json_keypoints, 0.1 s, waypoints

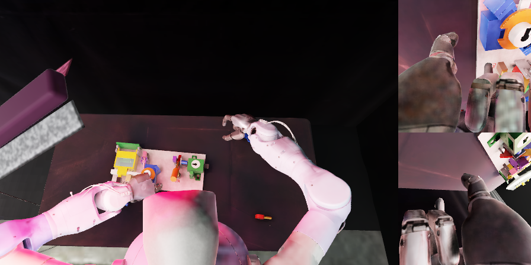R 564 -164 102, 3 47 -88, -100 10 2, 50, tips -56 -59 201, -53 -119 202, -28 -74 101, -8 -76 93, 11 -84 84. L 330 168 74, 26 7 -96, 57 -82 10, 65, tips -56 58 198, -55 136 198, -28 79 96, -7 80 91, 12 87 82. Camera 74 -35 1201, 41 -1 -91, -3 -100 0
{"right": {"points": [561.0, -220.6, 207.8, 598.8, -167.3, 101.3, 529.6, -160.5, 102.8], "thumb": [-56.5, -59.3, 201.2], "index": [-52.8, -119.2, 202.1], "middle": [-28.2, -74.5, 100.9], "ring": [-8.4, -76.1, 92.7], "little": [11.2, -84.0, 83.8]}, "left": {"points": [297.8, 159.2, 189.0, 353.8, 133.0, 77.7, 305.4, 202.5, 69.5], "thumb": [-56.3, 58.2, 197.6], "index": [-55.1, 136.0, 197.7], "middle": [-27.7, 78.8, 96.3], "ring": [-6.9, 80.3, 90.8], "little": [12.4, 86.7, 82.1]}}

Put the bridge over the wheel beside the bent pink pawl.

{"right": {"points": [561.1, -262.0, 197.7, 604.5, -220.8, 87.5, 533.7, -204.2, 89.9], "thumb": [-56.0, -60.3, 201.1], "index": [-52.8, -119.1, 202.1], "ring": [-8.4, -75.9, 92.8]}, "left": {"points": [298.0, 160.6, 188.9, 354.4, 132.8, 77.9, 305.3, 203.8, 69.1], "thumb": [-56.2, 58.4, 197.6], "index": [-55.0, 135.5, 197.7]}}
